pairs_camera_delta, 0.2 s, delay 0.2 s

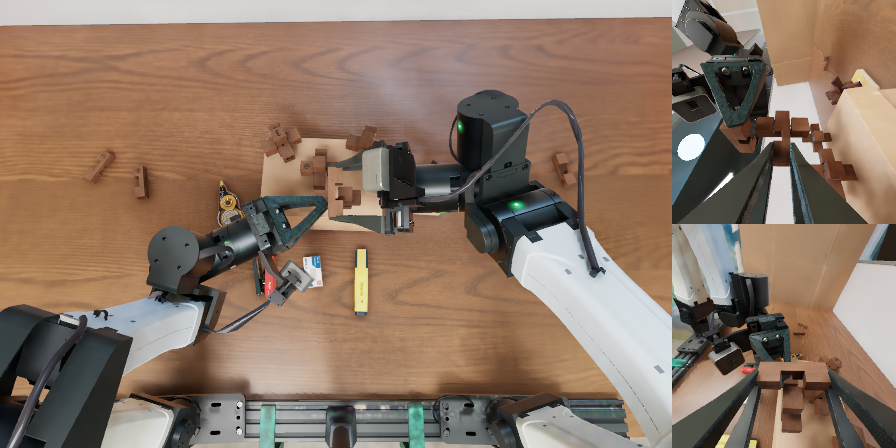R 4 -39 491, -97 2 26, -1 -100 6, 61. L -24 -25 534, 91 -42 5, 1 14 99, 17. Camera 705, -1 -25 -97

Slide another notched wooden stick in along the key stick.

R: position x=+0 y=+0 z=+18 rotation rx=-3.1 ry=+0.8 rz=-0.1 grip=-41 | L: position x=+0 y=+0 z=+0 rotation rx=+0.1 ry=+0.0 rz=+0.0 grip=-17
